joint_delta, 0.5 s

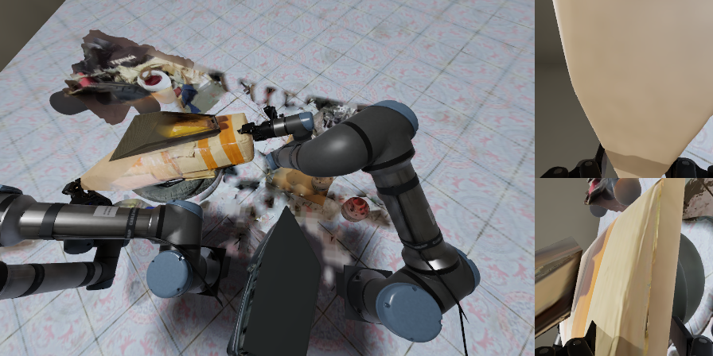R joints -53 -151 -86 26 143 53, 566 237 306, -8 95 -31, 22 -29 -93, 68. L joints 10 -146 -122 61 30 113, 267 889 304, 77 59 -23, -18 -14 -97, 53. Camera 84 5 1017, 37 11 -92, 12 -99 -7

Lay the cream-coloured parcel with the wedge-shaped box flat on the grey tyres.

R516471577448505488459 L508490527495512486462
